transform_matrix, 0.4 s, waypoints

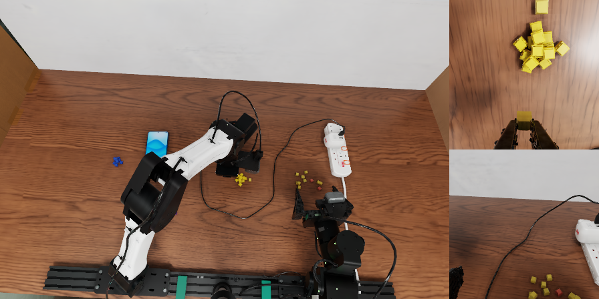R 242 -239 171, 99 9 -12, 10 -99 5, 95. L 342 0 60, 6 -5 -100, -100 6 -6, 7. Camera -13 16 884, 46 0 -89, 5 -100 2
right matrix: 0.119 0.099 0.988 0.242 0.061 -0.994 0.092 -0.239 0.991 0.050 -0.124 0.171; gripper: 0.095
left matrix: -0.063 -0.996 0.061 0.342 -0.997 0.061 -0.047 0.000 0.043 -0.064 -0.997 0.060; gripper: 0.007

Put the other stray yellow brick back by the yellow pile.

right matrix: 0.118 0.099 0.988 0.242 0.062 -0.994 0.092 -0.239 0.991 0.050 -0.123 0.171
left matrix: 0.291 -0.956 0.021 0.327 -0.956 -0.292 -0.020 -0.009 0.025 -0.014 -1.000 0.041; gripper: 0.000
